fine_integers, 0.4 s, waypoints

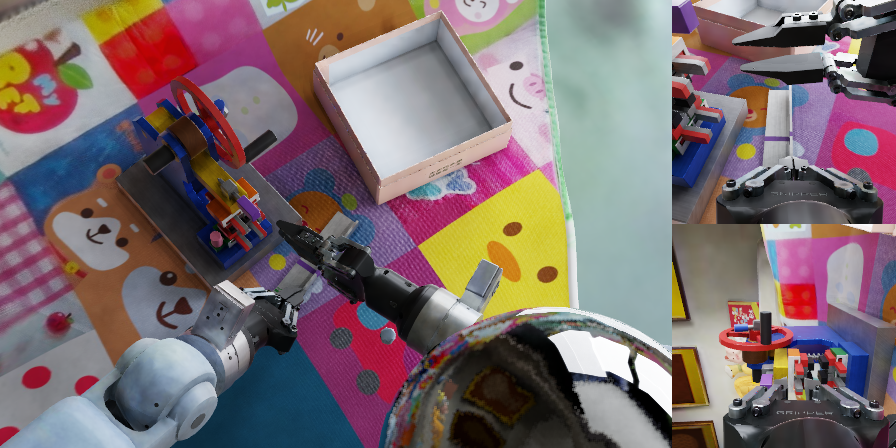R 426 -16 131, 85 52 -9, -9 -3 -100, 19. L 387 -14 13, 35 -61 -71, -86 -50 0, 3. Camera 33 93 1113, 35 -15 -92, -40 -92 0
42610,-1571,13093,-14878,8563,-7525,1868,38741,-1384,1290,22500,-12932,9295,287

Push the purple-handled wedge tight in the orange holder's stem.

40543,-17,16782,-14843,8022,-7190,3483,38736,-1389,1290,22499,-12937,9270,0
